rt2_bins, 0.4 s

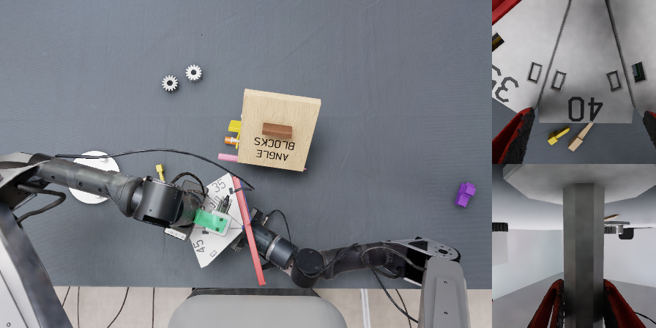R 266 68 79, 50 80 -33, -85 53 0, 24. L 274 117 184, -6 -11 -99, -92 38 2, 81. Camera 279 0 995, 11 1 -99, -2 -100 -1

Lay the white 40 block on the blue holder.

0 128 128 128 128 128 128 255 129 130 143 128 128 128 48
